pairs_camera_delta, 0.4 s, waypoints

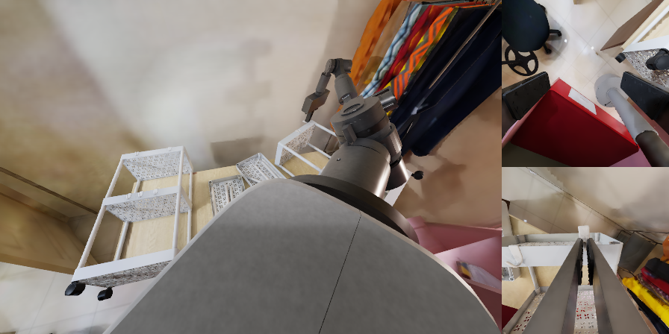R 355 -295 1049, -6 58 81, 76 -51 41, 4. L -643 440 368, -3 61 79, 60 -62 51, 94. Base. Head -53 52. Camera 843, 0 -64 -77

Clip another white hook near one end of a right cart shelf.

R: position x=+3 y=+3 z=+2 rotation rx=+0.1 ry=+0.1 rz=-0.1 grip=-4 | L: rotation rx=+0.0 ry=+0.0 rz=+0.0 | base forward=+0 left=+0 turn_left=+0.0
